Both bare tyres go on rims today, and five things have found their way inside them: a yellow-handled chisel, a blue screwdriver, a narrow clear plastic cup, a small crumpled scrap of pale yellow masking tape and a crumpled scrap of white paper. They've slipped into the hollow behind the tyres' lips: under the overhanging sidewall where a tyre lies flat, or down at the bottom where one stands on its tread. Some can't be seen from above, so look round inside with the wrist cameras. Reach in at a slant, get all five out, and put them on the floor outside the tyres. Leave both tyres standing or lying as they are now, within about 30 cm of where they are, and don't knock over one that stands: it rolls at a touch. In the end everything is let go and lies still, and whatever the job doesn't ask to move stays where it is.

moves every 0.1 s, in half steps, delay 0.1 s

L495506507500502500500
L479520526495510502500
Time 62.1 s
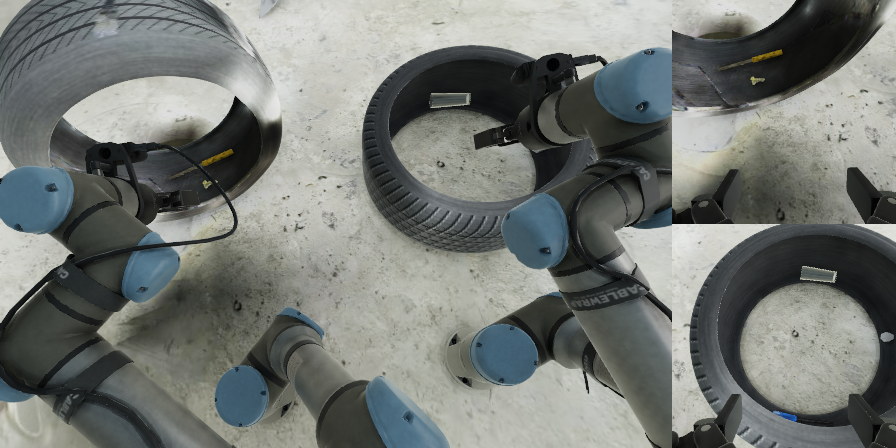C566 R567645355492588547599500517088 L403647327494589545599500514087

L458544556490522504500
L442572584484532507500
L439600607484540507500
L444626622482546508500
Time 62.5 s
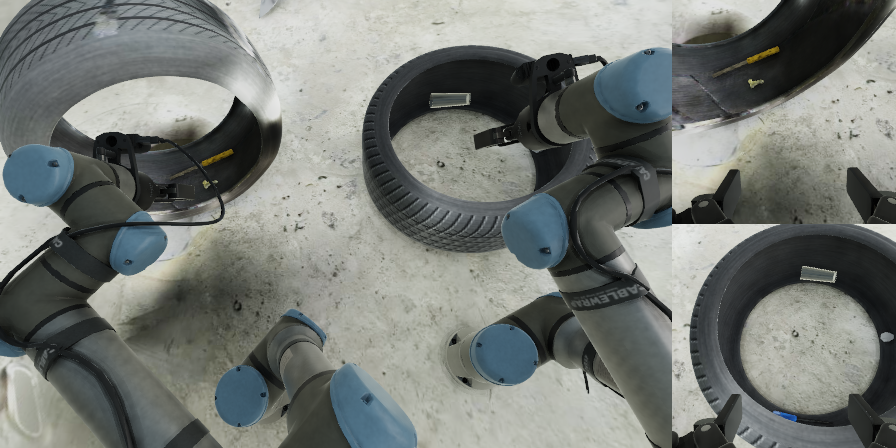C566 R567645355492588547599500517088 L394659340498592538600503497087

L454648628481548510500
L470664626481548510500
L486666613482546508500
L500654595484542507500
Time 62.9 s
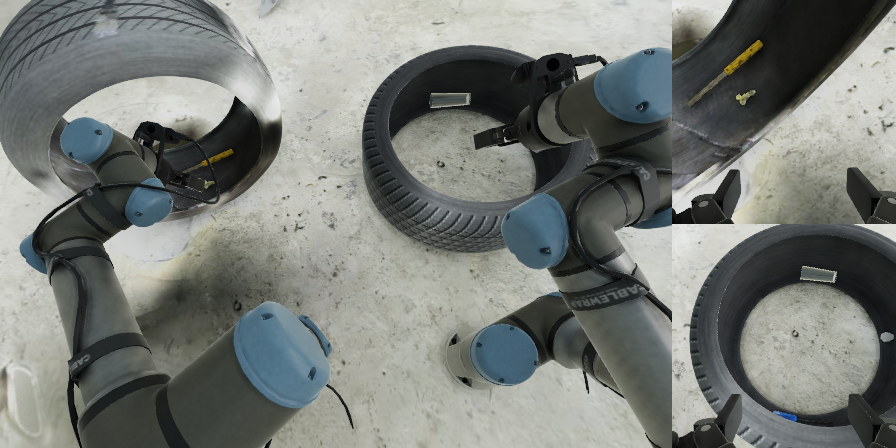C566 R567645355492588547599500517088 L388687363503596527594506467087

L506626569487532506500
L507582542492520503500
L503536519497508501500
L501508507
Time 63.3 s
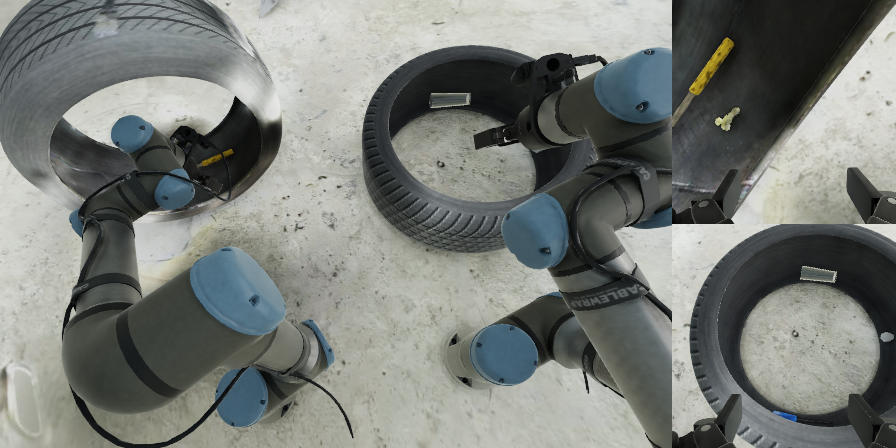C566 R567645355492588547599500517088 L389704372504598520588506452087

hold
hold
hold
L494502510497504501500
L477508540494514504500
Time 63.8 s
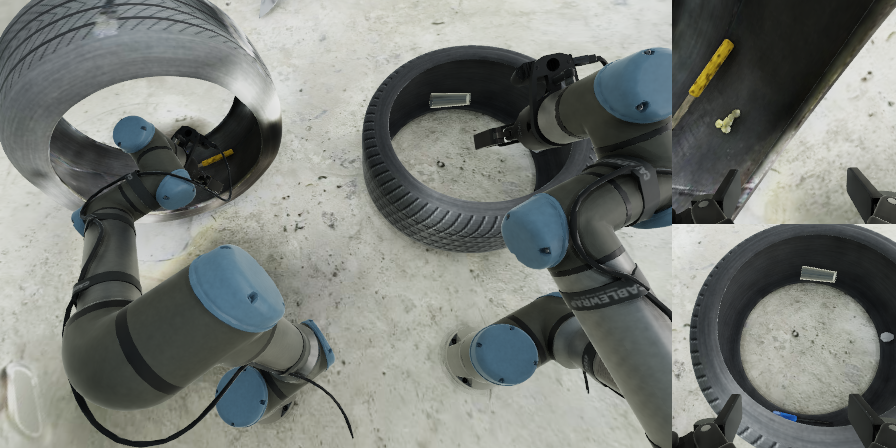C566 R567645355492588547599500517088 L389705373504598520588506452087

L452522580491530507500
L436540616488542508500
L425562636485552509500
L428582646483554510500
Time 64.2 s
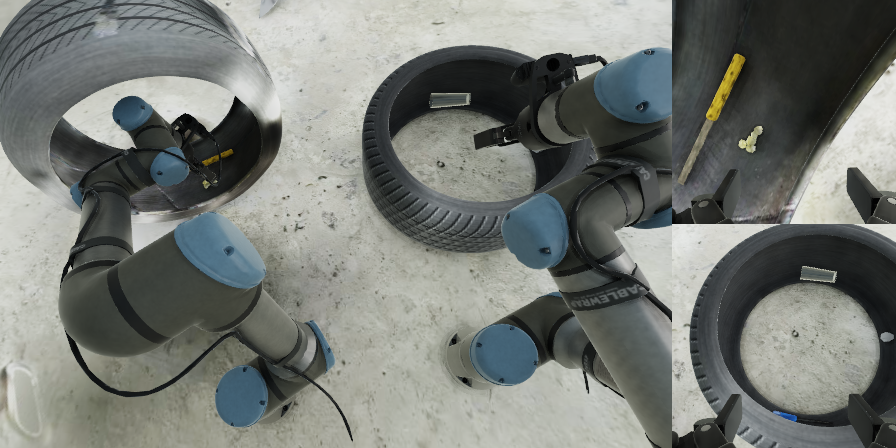C566 R567645355492588547599500517088 L379710391503599513574506433087

L437598639481556510500
L451600620484550508500
L464590593487542506500
L479562558492526503500
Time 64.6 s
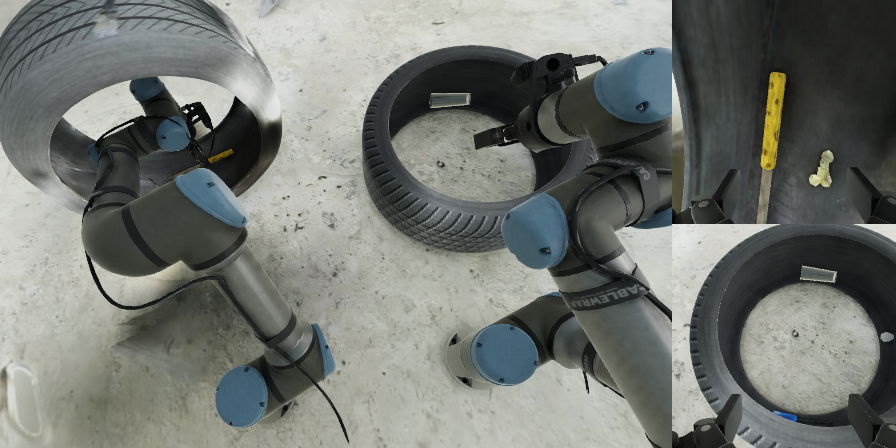C566 R567645355492588547599500517088 L369728414500600502549502413087

L491530527496512500500
L498508506
hold
hold
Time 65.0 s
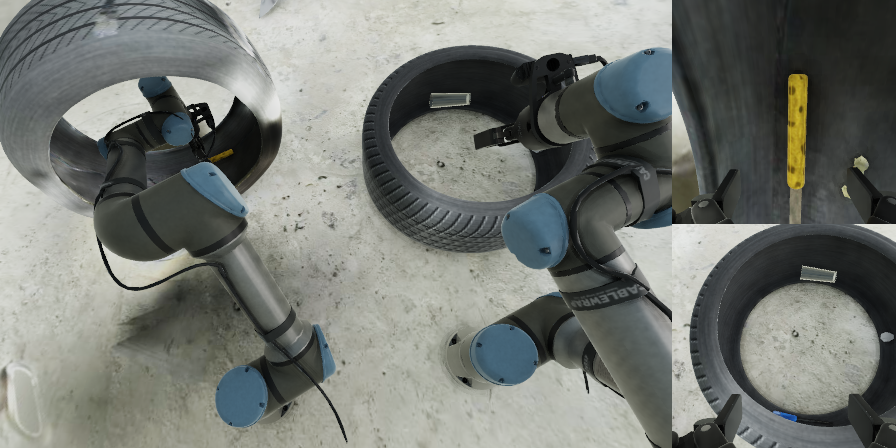C566 R567645355492588547599500517088 L368731417500600500544500410087

hold
L501508498500500500460
L502512496500500500460
L503516497500500500460
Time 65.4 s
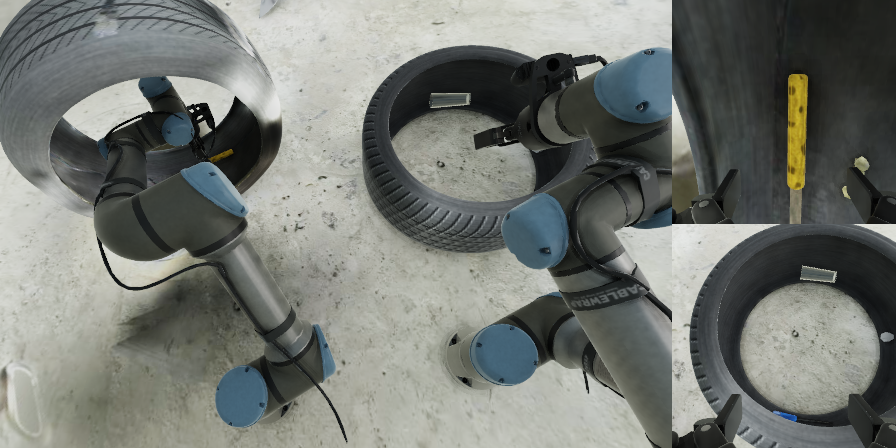C566 R567645355492588547599500517088 L368733417500600500544500410063

L503514497498502499464
L503516497498502499479
L503516497500502500488
L503516497
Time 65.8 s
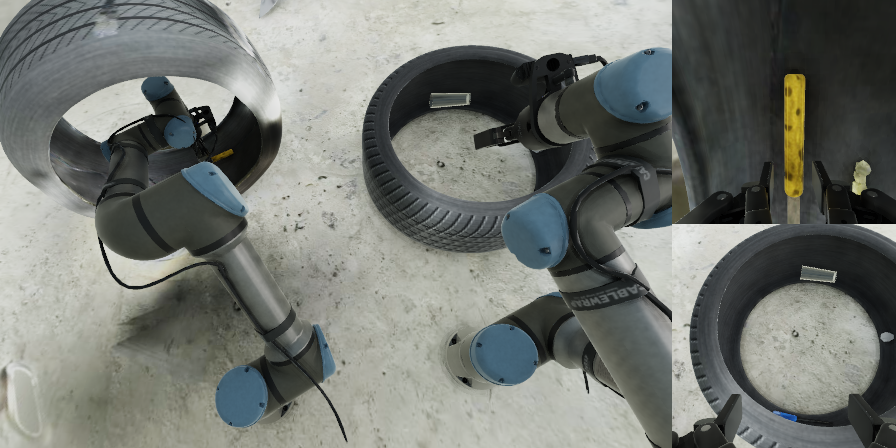C566 R567645355492588547599500517088 L368735416500600500543500410035

L503516497
L503514497
L503516499
L503516499
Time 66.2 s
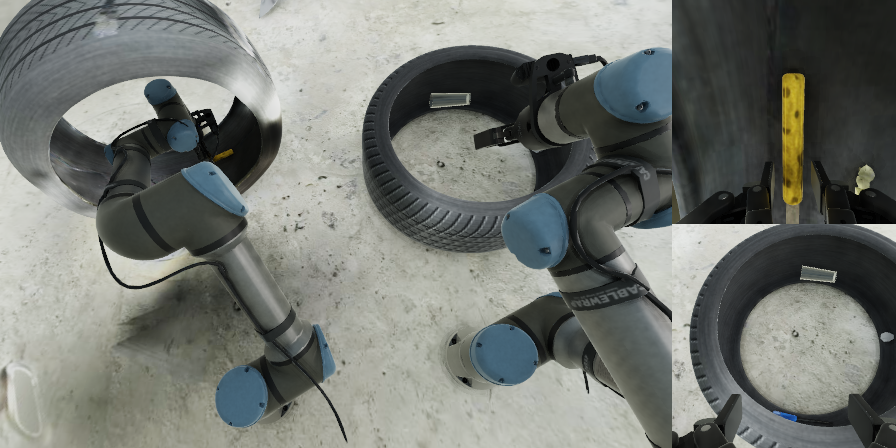C566 R567645355492588547599500517088 L368737416500600500543500410034

L502512501
L500508500
L500506500
L501504498498500499465
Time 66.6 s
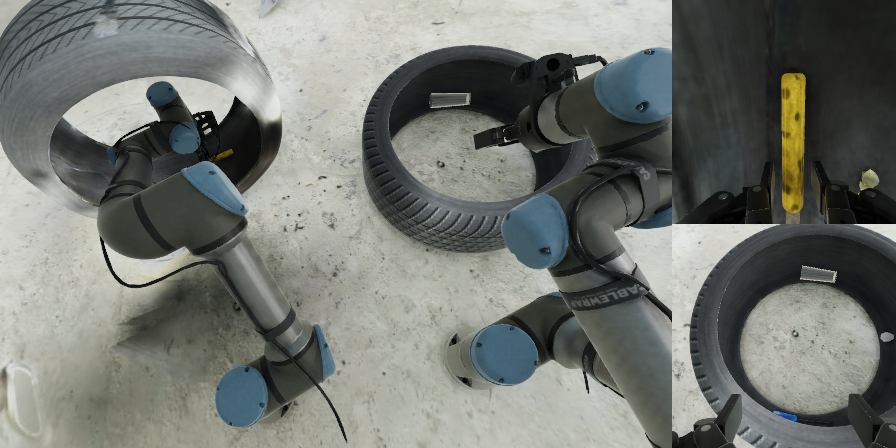C566 R567645355492588547599500517088 L368739416500600500543500410034

L501504498498500499465
L500502500498500499465
L500500500500500500481
L500500500500500500481
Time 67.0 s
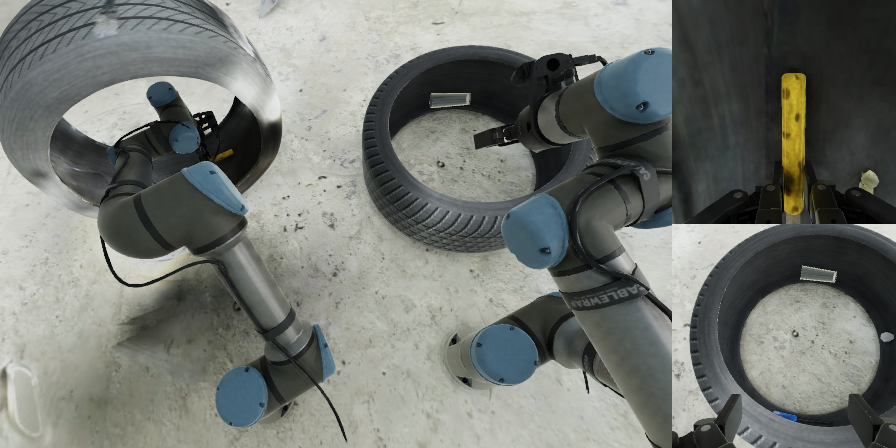C566 R567645355492588547599500517088 L368739416501600499543499410018

L500498500500500500481
L511482479501500503490
L519466458
L530444430503502503490
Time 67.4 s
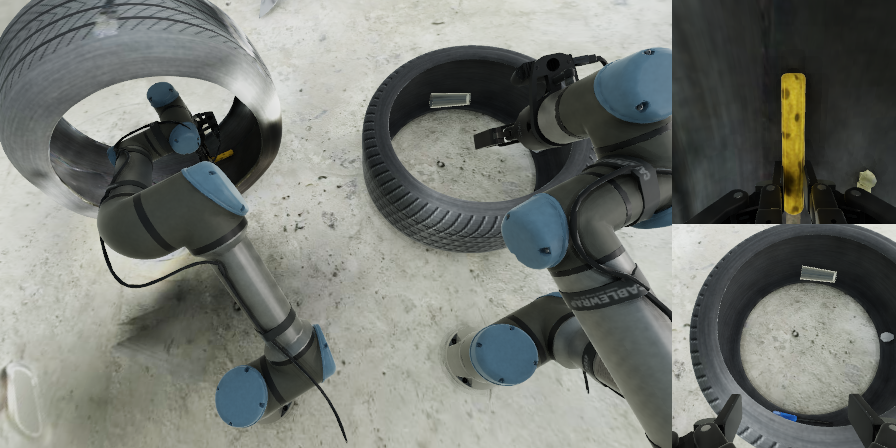C566 R567645355492588547599500517088 L370737412500600500543500410018

L533430423504502502490
L536424411506500502490
L536422411507498503490
L538422407507500505490
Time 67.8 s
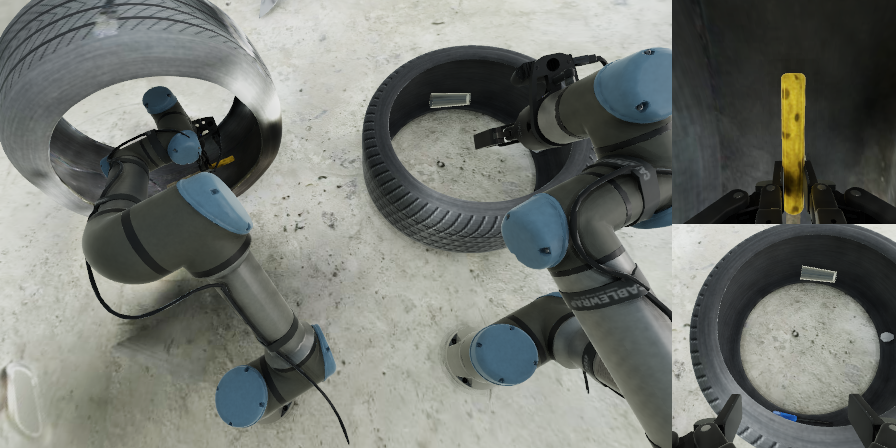C566 R567645355492588547599500517088 L377725397499600502543503410018

L538422407507500505490
L537424409507500505490
L535426413509500504490
L532432420509500504490
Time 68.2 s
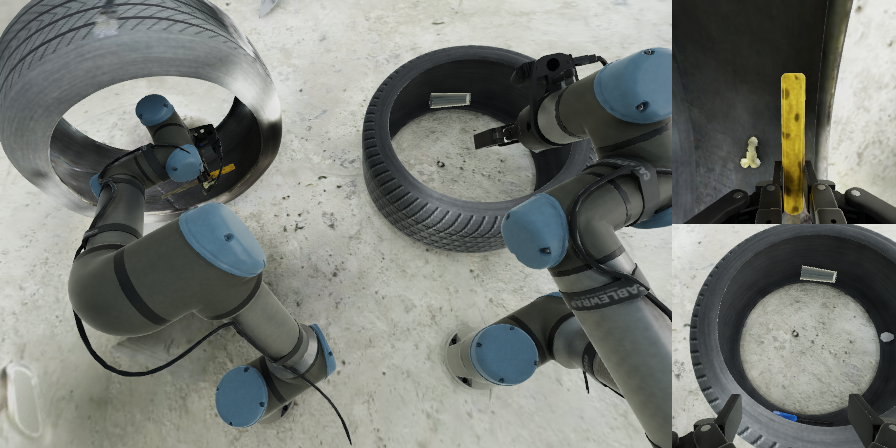C566 R567645355492588547599500517088 L384712381496600506542508410018

L529438428509500506490
L517462457
L506482481
hold
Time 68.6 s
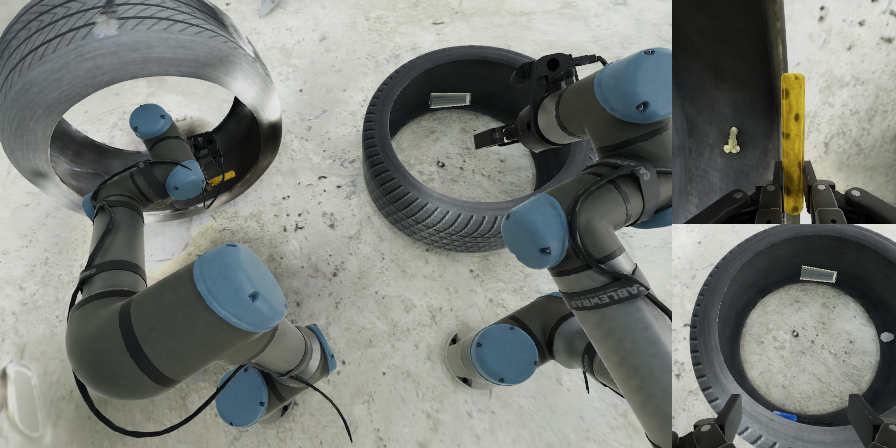C566 R567645355492588547599500517088 L388705372494599510542512410018

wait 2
L507524494499500497490
L529586477493500495490
L559660451489500491490
L583700424484500491490
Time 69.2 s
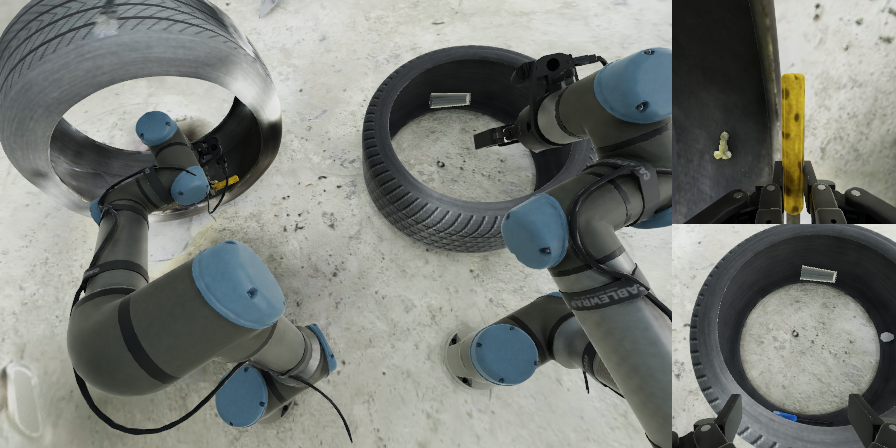C566 R567645355492588547599500517088 L394723366497600506542506410018

L588686411486500492490
L568628428490500494490
L532560463
L507514492
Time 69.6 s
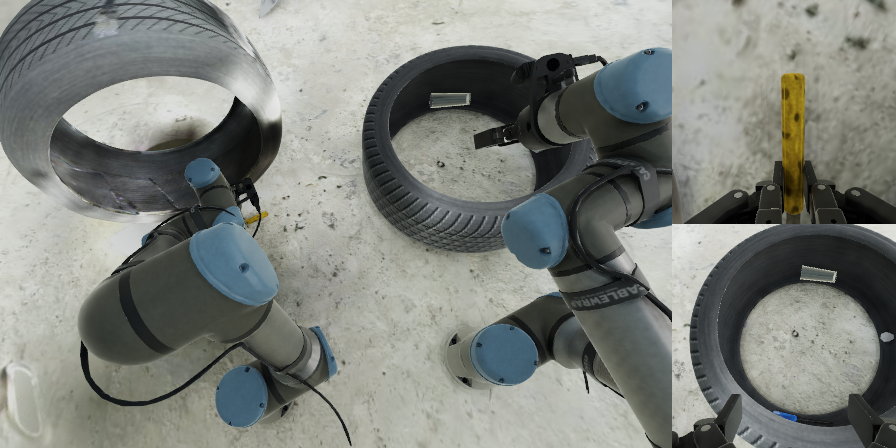C566 R567645355492588547599500517088 L404744355500600500543500410018

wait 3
L502504501
L504510502
L504512502
L502510501
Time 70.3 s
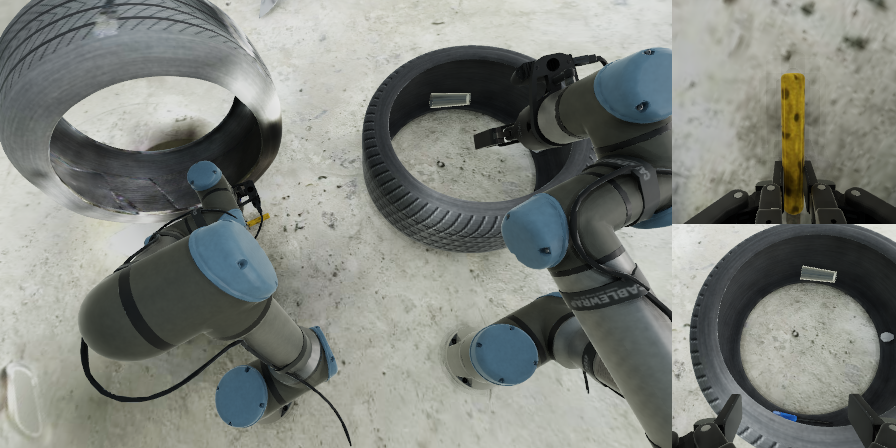C566 R567645355492588547599500517088 L405745355500600500543500410018

L502504501500500500526
L503500499500500500526
L500472500500500500526
L500446500500500500518
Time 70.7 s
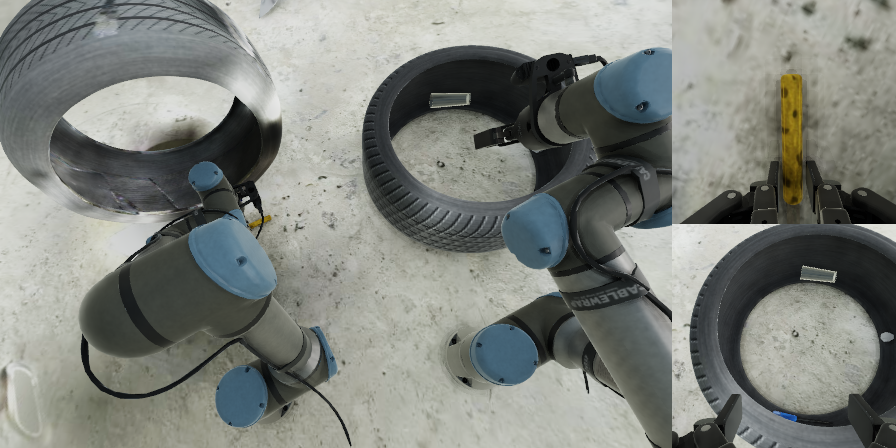C566 R567645355492588547599500517088 L405745355500600500543499410038

L484414519501500503506
L469404535503500503500
L451400556505502504510
L445406562505502504509
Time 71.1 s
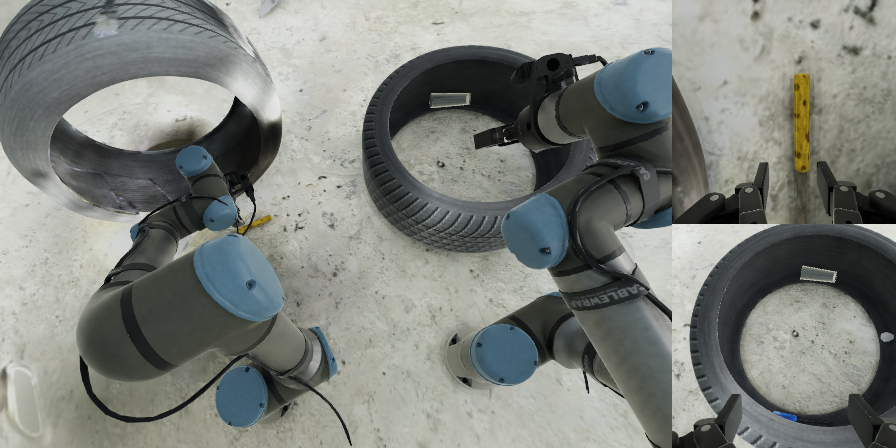C566 R567645355492588547599500517088 L400728360499600501542501409044

L440416568504502506509
L439422570504500506500
L443434565504500506500
L448440559505502504500
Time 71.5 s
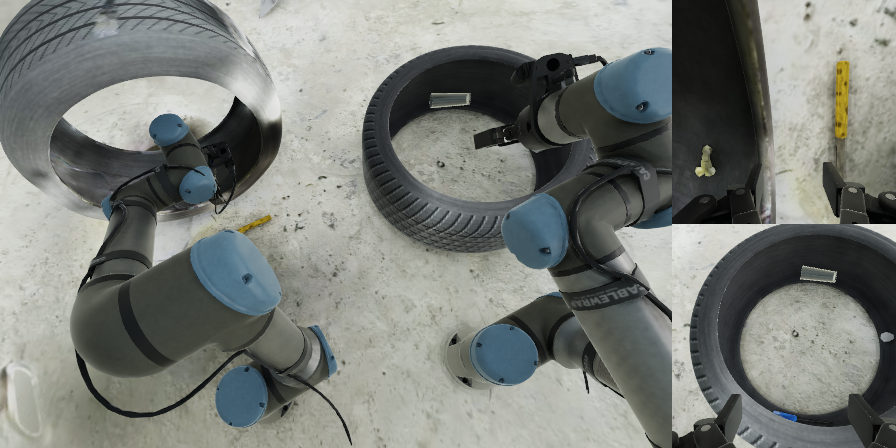C566 R567645355492588547599500517088 L390713373495600504541506409053

L469468533
L486486514
hold
hold
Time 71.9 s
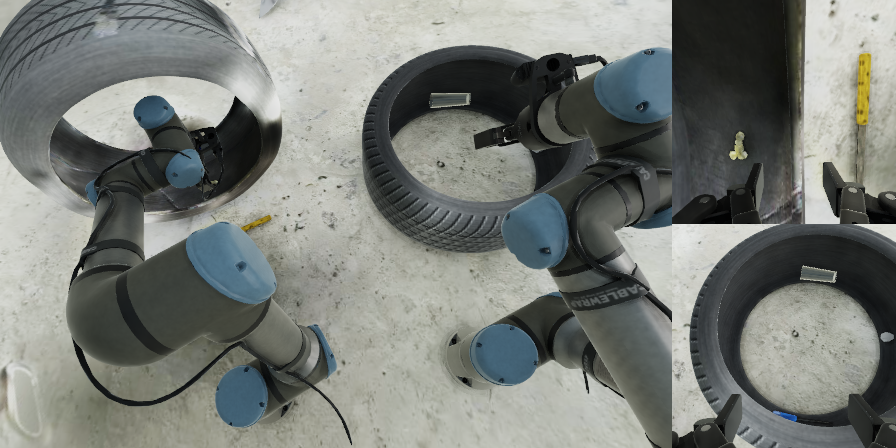C566 R567645355492588547599500517088 L386709378494600506540507409053

hold
L488514513498500499500
L455546542493500501500
L418590575488502502500
L394624591488504504500
L400630582488506502500
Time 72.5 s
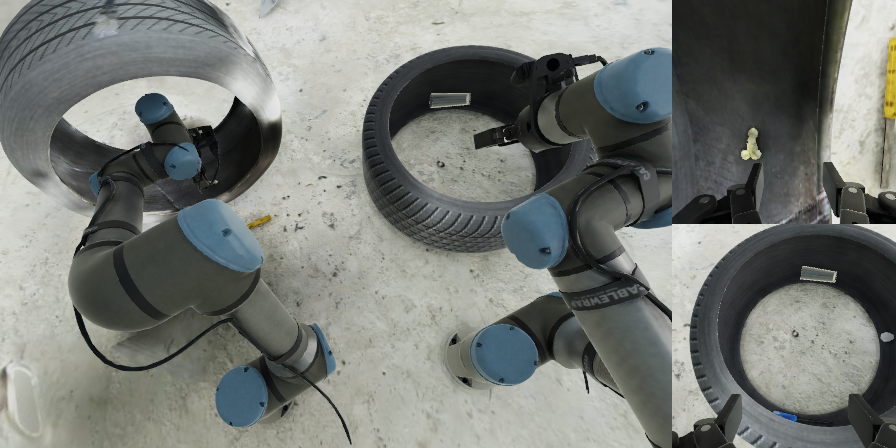C566 R567645355492588547599500517088 L374722389494600500539503408053

L428600555490504503500
L464550524
L490514504
hold
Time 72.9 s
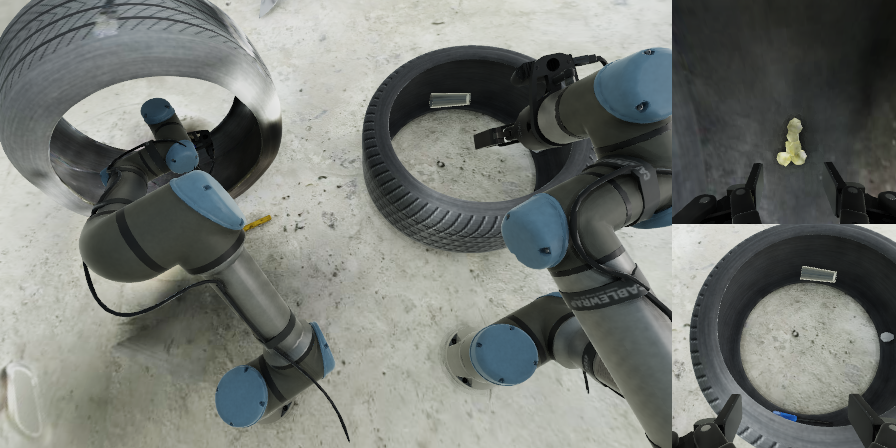C566 R567645355492588547599500517088 L365735395493600496538499407053

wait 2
L500506500
L500514500502498501500
L498522499502496501500
L499524497
L499522497500496500500
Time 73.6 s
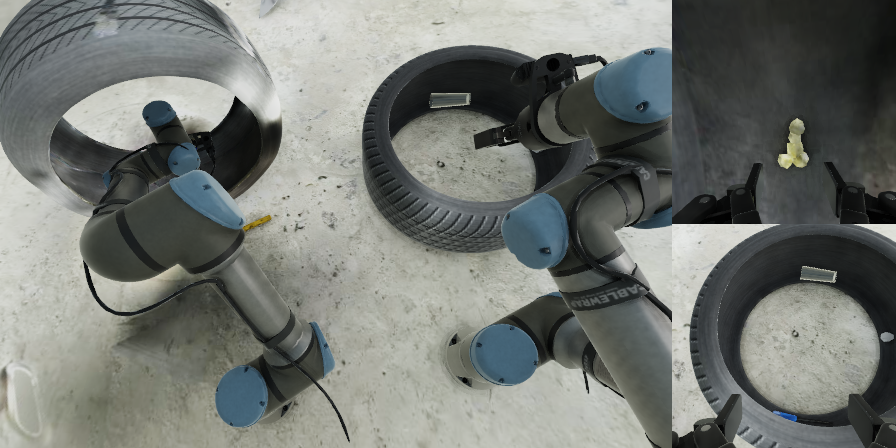C566 R567645355492588547599500517088 L365738395492600497539500408053

L501522498500496500500
L501522498
L501520498
L501516498
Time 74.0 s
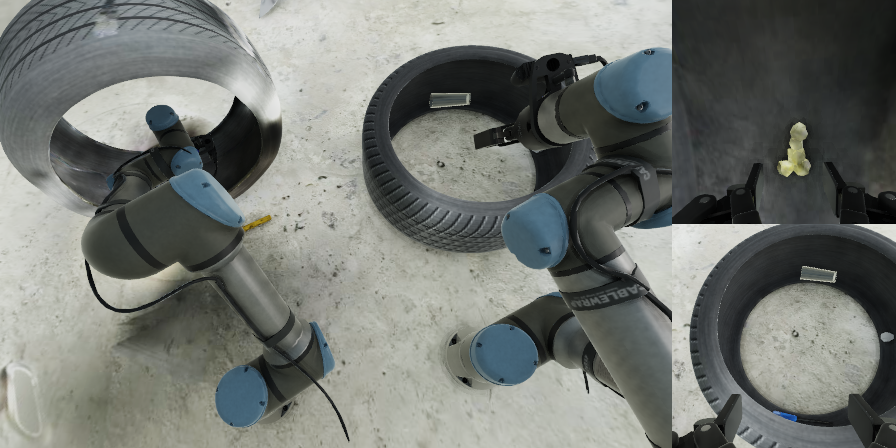C566 R567645355492588547599500517088 L365741395492600497541500409053

L500512500
L500510500498500499460
L501508498498500499460
L501504498500500500460
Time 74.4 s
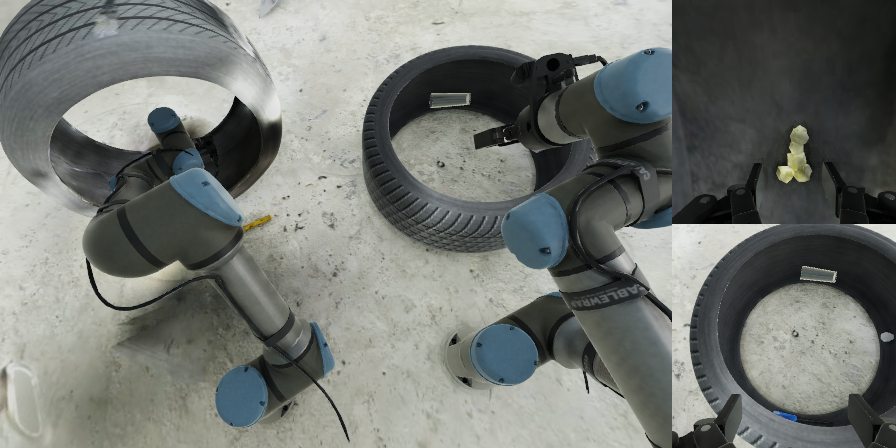C566 R567645355492588547599500517088 L365743395492600496541500409037

L501502498500500500463
L500500500500500500472
L500498500500500500472
L508472486500500500472
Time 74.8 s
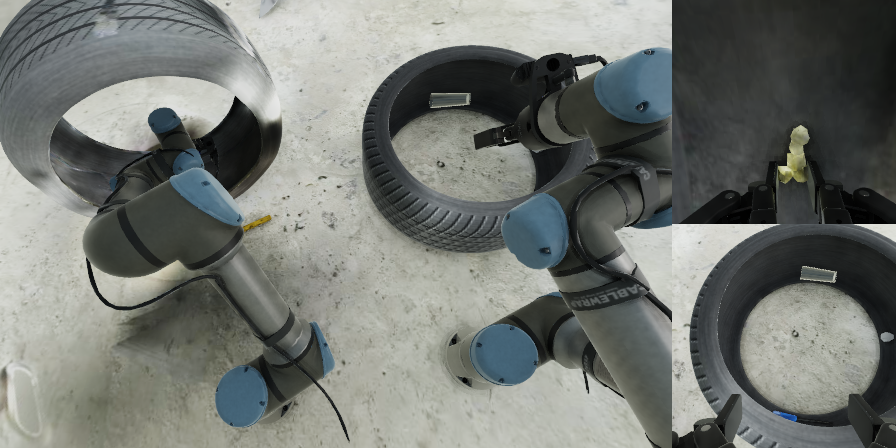C566 R567645355492588547599500517088 L365743395492600496541500409027

L515446474
L530418447
L537410435502500501490
L547410416503500503490
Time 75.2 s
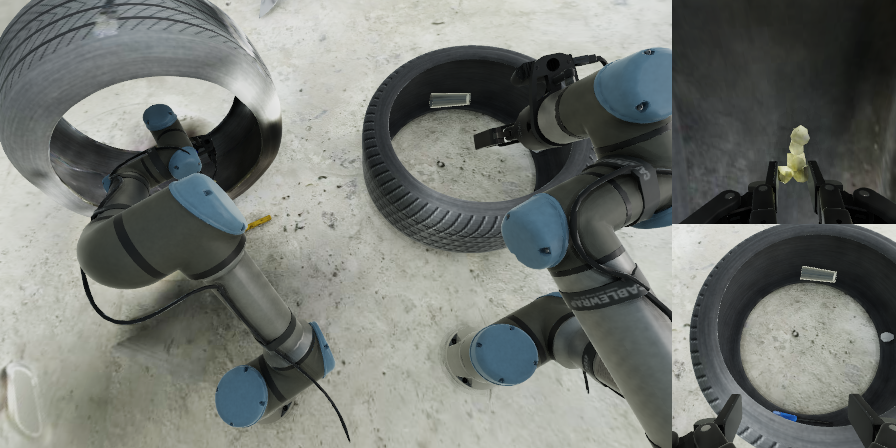C566 R567645355492588547599500517088 L370729385492600497541500409027

L549416412
L545428415503500503490
L540436423
L523462453
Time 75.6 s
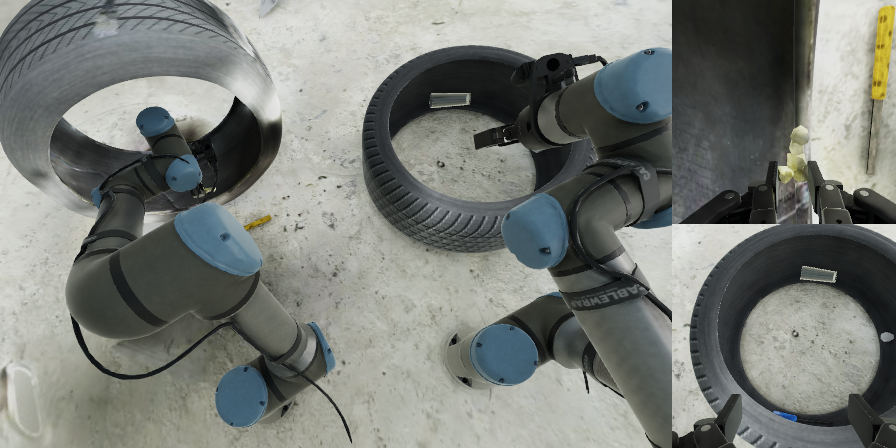C566 R567645355492588547599500517088 L377718372490600498541502409027

L510482480
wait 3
L503506493
L513526468
L529554434
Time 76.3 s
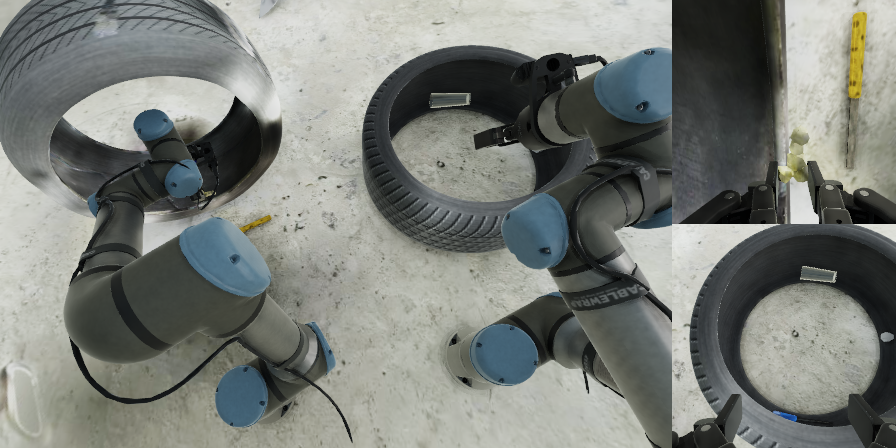C566 R567645355492588547599500517088 L379717368490600498541502409027

L545574400
L559588377498500499490
L568590364
L573588363497500497490
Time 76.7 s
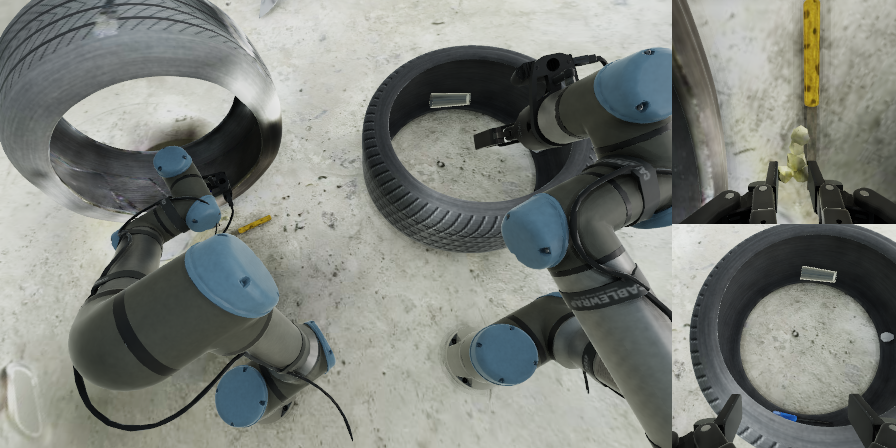C566 R567645355492588547599500517088 L389732347491600497541501409027

L569576373
L559560397
L539536431
L518514471
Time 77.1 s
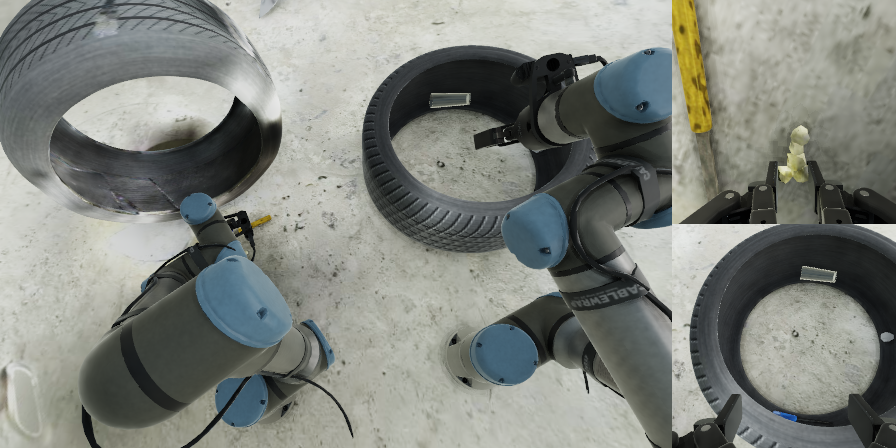C566 R567645355492588547599500517088 L400744327492600496541500409027

L505502493
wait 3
L502504501499500497490
L502510501
L500510500
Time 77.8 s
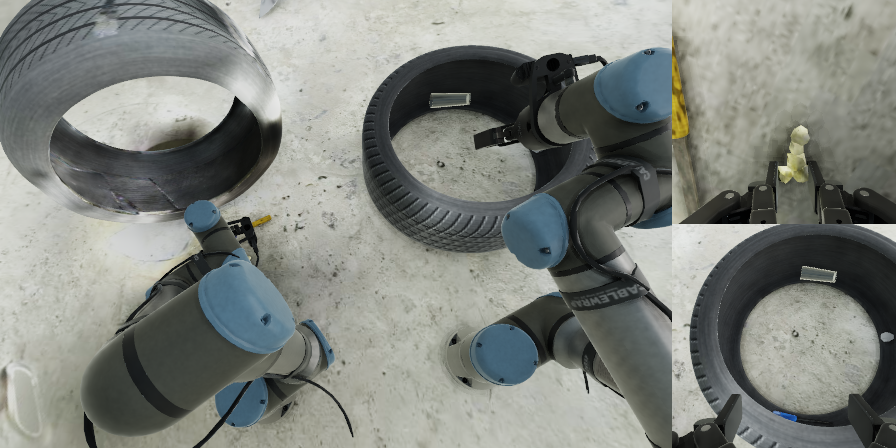C566 R567645355492588547599500517088 L401745327493600496541499409027

L500508500
L501504498500498500529
L501502498500498500529
L501472498500500500529
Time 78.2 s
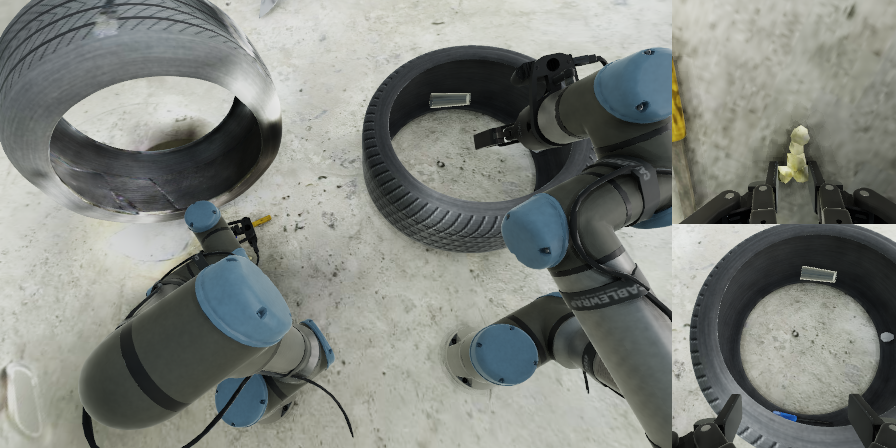C566 R567645355492588547599500517088 L401746327493600496542500409034

L502446501500500500522
L503406503500500500523
L503392503500500500513
L503376503502500501513
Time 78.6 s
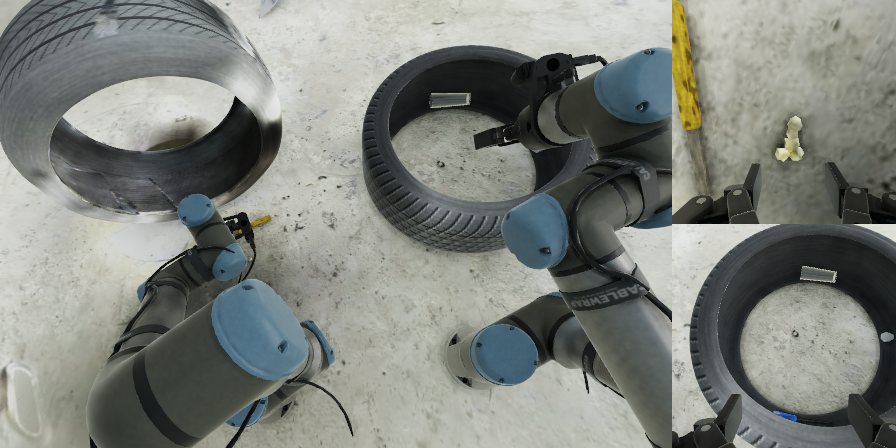C566 R567645355492588547599500517088 L401732327493600496541499409068

L503380503
L505388504
L505400504
L503440503
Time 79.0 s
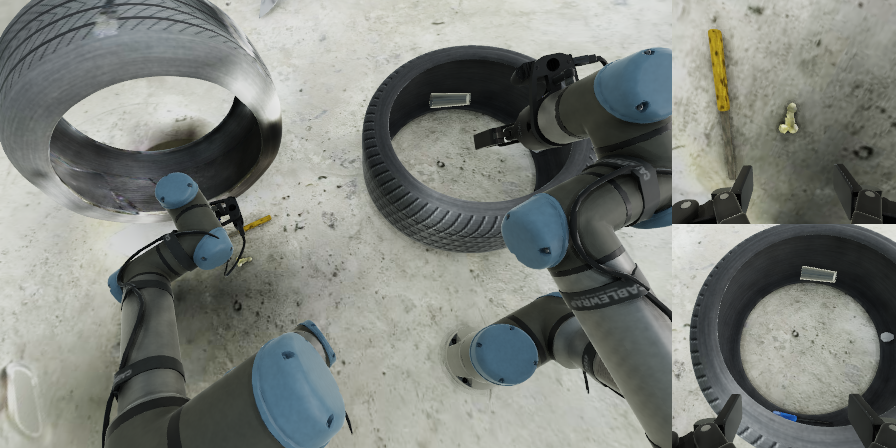C566 R567645355492588547599500517088 L402710327493600497541500409070

L501474503
hold
hold
R500500500503466482460
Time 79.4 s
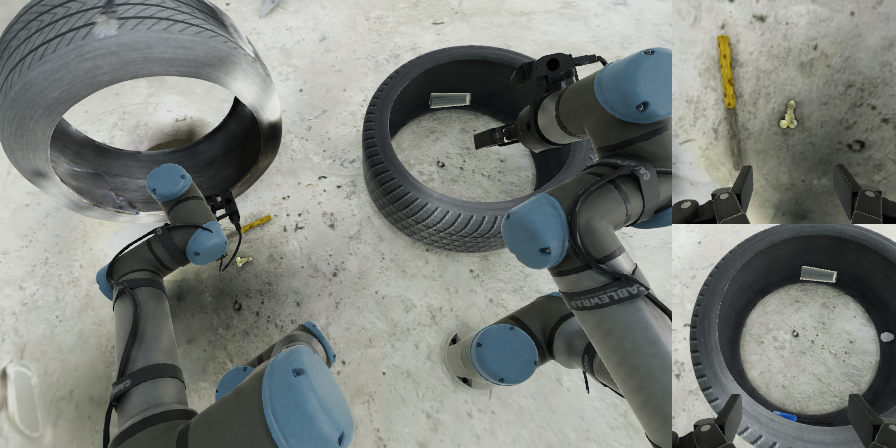C566 R567645355492588547599500517088 L402709327493600497541500409070

R500500500506430464460
R500500500508404447460
R500500500508404447463
R500500500508406447480
